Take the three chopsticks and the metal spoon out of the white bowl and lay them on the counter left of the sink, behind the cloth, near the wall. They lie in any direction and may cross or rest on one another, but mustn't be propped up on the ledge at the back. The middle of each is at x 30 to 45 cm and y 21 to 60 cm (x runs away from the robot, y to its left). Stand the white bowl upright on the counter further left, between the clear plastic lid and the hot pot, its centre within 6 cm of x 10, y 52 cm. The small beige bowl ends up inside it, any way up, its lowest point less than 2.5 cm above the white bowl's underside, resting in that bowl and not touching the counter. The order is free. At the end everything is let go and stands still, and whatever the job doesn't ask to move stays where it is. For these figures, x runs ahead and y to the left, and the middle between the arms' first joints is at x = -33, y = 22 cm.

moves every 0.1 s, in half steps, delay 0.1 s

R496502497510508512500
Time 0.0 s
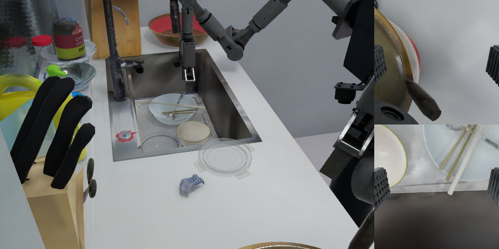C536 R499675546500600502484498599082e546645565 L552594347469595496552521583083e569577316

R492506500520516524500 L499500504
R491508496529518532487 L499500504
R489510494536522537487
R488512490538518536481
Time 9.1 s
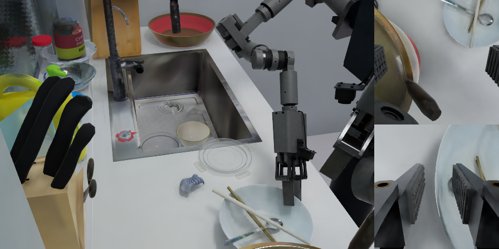C536 R559658388500574433433451445025e540615512 L552594348469595496552521583082e569577316

hold
R494480529502504500500
R491458559504510501500
R473458591509522504500
R461464613514534503500
R453476619516542501500
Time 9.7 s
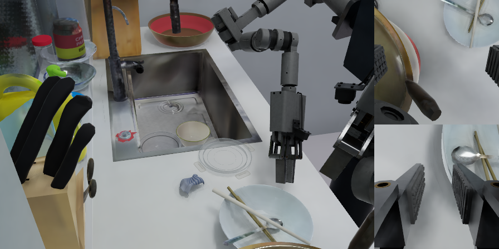C536 R554651407490579440424455453025e535611518 L552594348469595496552521583082e569577316

R447486618518544501500
R445494618520546500500
R445500620521548498500
R445504618521550496500
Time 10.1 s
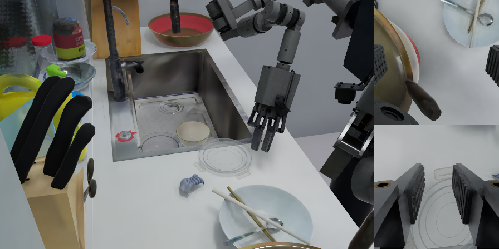C536 R542650433472587460411461477025e530605523 L552594348469595496552521583082e569577316

R445506618522550494500
R446508616522548492506
R448510614520548492506
R455512601518542491507e492514529
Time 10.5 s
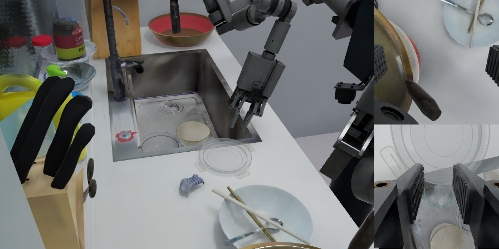C536 R531652458467593486406467506029e528604528 L552594348469595496552521583082e569577316

R461514586516536491500e494516529
R471526570513532494505
R475534558513528498500
R476562563515536497506
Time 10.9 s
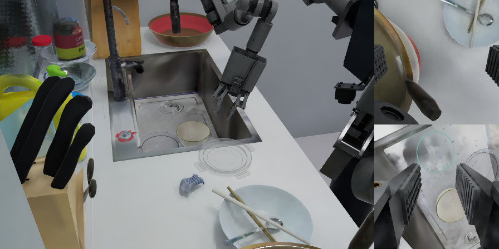C536 R524657473470595504408470526033e527607532 L552594348469595496552521583082e569577316

R473584570519546497505
R476598573521552496500
R478602571520554493500
R481598568516550493500
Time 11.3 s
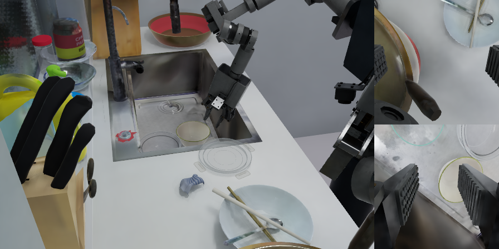C536 R518676489478594528423466554036e529615536 L552594348469595496552521583082e569577316

R482592564514544492500e522552514
R486578552511532494500e520544512
R493568539507522495500
R495550528505514497500
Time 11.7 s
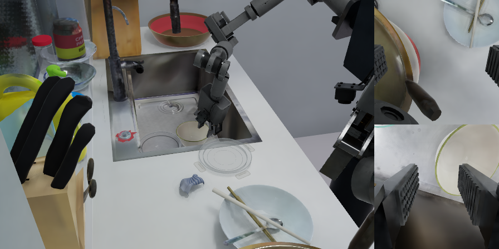C536 R514693499490592539437464569036e533624538 L552594348469595496552521583082e569577316

R498536522502508498500
R500518510
R502506502
hold
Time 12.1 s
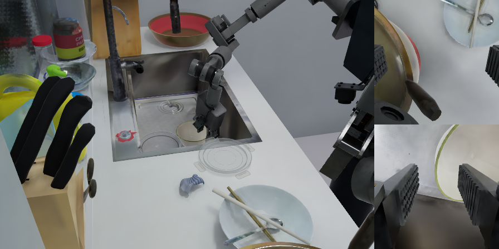C536 R514698502493591540439464571036e534626540 L552594348469595496552521583082e569577316

hold
L499500504e500498500
L499504514498504498500e500494500
L499510528497506493500e502488498
L496518542496508491500e505482497
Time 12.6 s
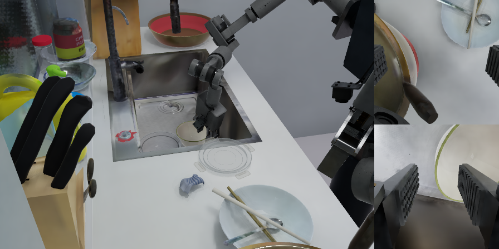C536 R514698502492591540439464571036e534626540 L551595350470595496554520582082e569576316

L495526550496510489500e505478497
L494534554495508485500e507474497
L492542555495508483500e507470497
L490550553497508485500e509470496
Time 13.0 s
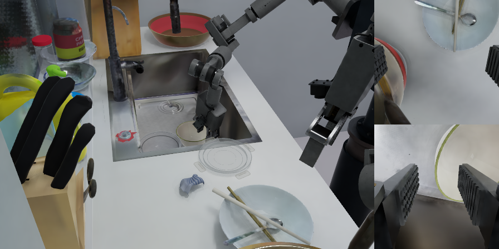C536 R514698502492591540439464571036e534626540 L550602364481598496563516576082e570570316

L487560548497504485500e509470496
L482566543499502484500e509470498
L479570537501500484500e509470498
L475574526501498486500e509472498
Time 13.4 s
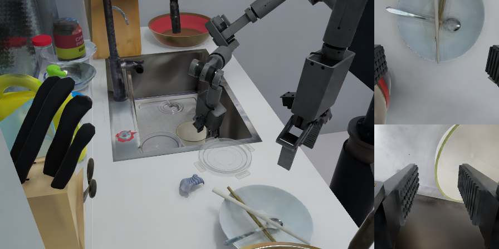C536 R514698502492591540439464571036e534626540 L546616374492600497566508575082e572564315

L473574515500496490500e508474500
L471570505501494492500e509478498
L472564497501494492500e509480498
L473556493501494494500e506484499
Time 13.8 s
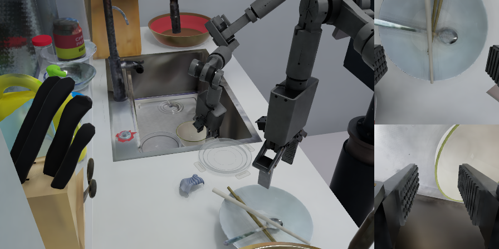C536 R514698502492591540439464571036e534626540 L540631377499600499564502577082e574560315

L476546489500494498500e504488499
L482534488e505492497
L491520492500498498500e502494498
L496508497e502498498
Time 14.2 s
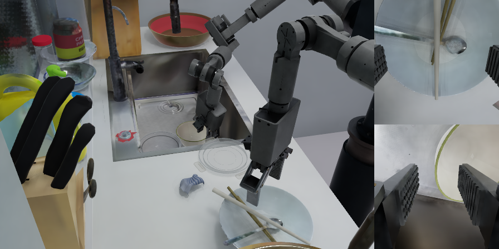C536 R514698502492591540439464571036e534626540 L537638375500600499562500578082e574557315

hold
hold
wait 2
L502522500500500500478
L502546502500502500478
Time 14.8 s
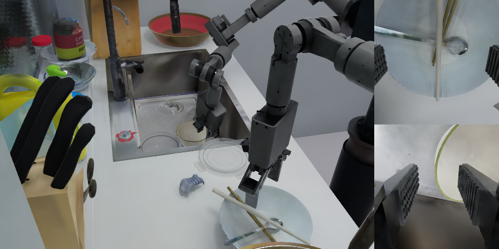C536 R514698502492591540439464571036e534626540 L536639376500600500562500578077e574558314

L504558501500502500463
L504558501500500500481
L502548500500500498483
L502540500500500498495
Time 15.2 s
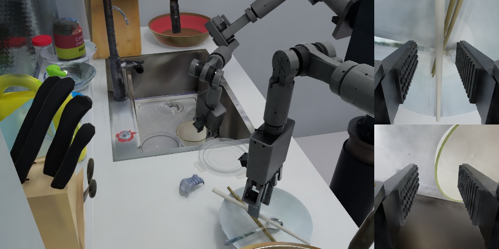C536 R514698502492591540439464571036e534626540 L536651376500600500562500578034e574563314

L502530500
L502520498
L500510498500500500471
L500504500500500500471
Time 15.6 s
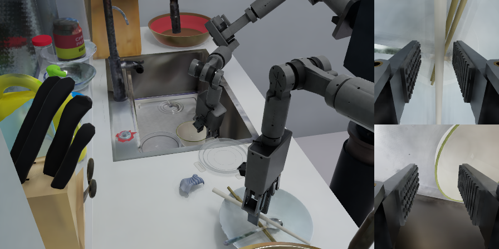C536 R514698502492591540439464571036e534626540 L536655375500600500562500578019e573565314

L500500500500500500482
L500500500500500500494
L500500500500500500494
L500500500500500500494
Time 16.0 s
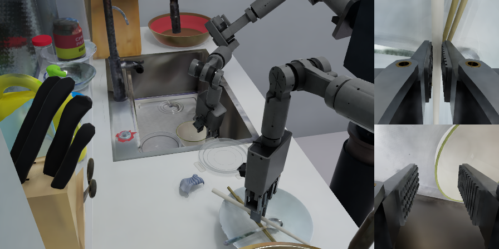C536 R514698502492591540439464571036e534626540 L536655375500600500562500578007e573564314

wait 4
L486476497498502502494
L471452494498506502494
L429452489495514505494
L398462481492522509494
L386480479492524509494
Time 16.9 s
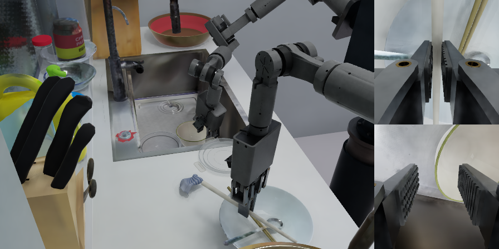C536 R514698502492591540439464571036e534626540 L523647373497600496571505571007e570562319

L382492476492524509494
L382506476492524509494
L384516476492524511494
L386526477492524511494
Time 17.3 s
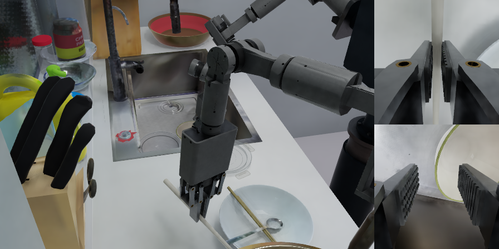C536 R514698502492591540439464571036e534626540 L497646367488599492582514555007e564565329

L388534477494522509494
L404544480497518507494
L418550483497516507494
L441554487495514505494
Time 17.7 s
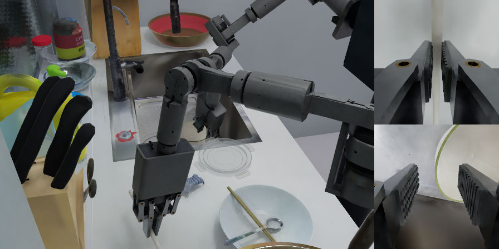C536 R514698502492591540439464571036e534626540 L475655363480598492589522541007e559572340

L459554490497508504494
L476546496500506502494
L488538498
L494526499
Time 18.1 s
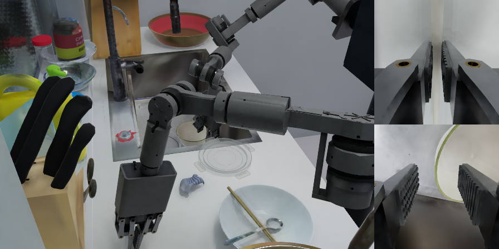C536 R514698502492591540439464571036e534626540 L469664361477597491590524536007e557579346

L496520499
L498510500
hold
hold
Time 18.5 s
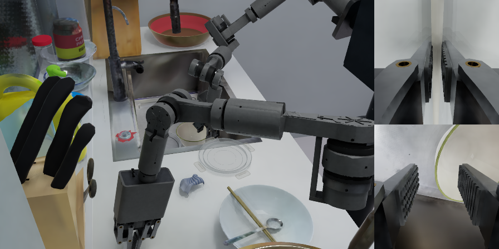C536 R514698502492591540439464571036e534626540 L468666361477597491590524536007e557581348

hold
L500500500500500500514
L500500500500500500514
L500500500500500500512
hold
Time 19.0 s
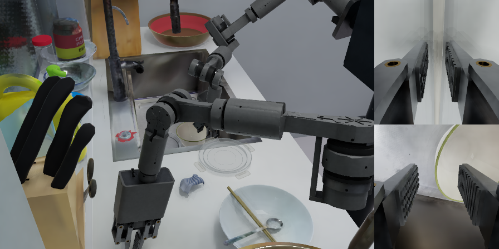C536 R514698502492591540439464571036e534626540 L468666361477597491590524536019e557581348

hold
hold
hold
L510468502498504500500
L521436506500506500500
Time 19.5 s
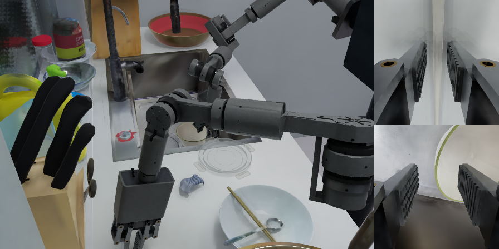C536 R514698502492591540439464571036e534626540 L470665362479597491591523534019e558578345

L539414507500518498500
L558408505501532494500
L569424503501544492500
L573444500500550492500
